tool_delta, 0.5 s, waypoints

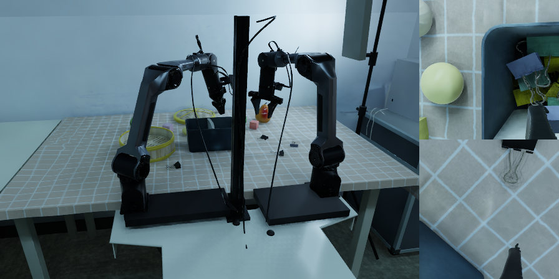R 219 423 1206, -1 100 8, 79 6 -60, 51. L 46 406 1212, 26 93 28, 11 25 -96, 31. Camera 565, 0 41 91, 100 0 0

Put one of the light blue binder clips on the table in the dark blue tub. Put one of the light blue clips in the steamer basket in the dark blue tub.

R541568516495495467501 L504515574494494499489
